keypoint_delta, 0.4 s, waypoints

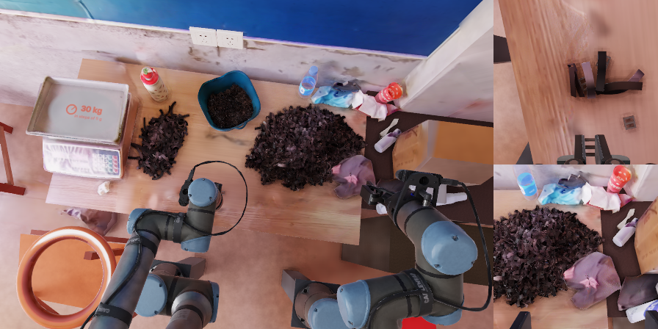R 350 829 118, 7 87 48, 99 0 -13, 87. L -113 1173 107, 0 100 0, 28 0 96, 11. Camera 1254, 0 98 21, 100 0 0

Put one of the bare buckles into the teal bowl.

L516439640497499489504499510
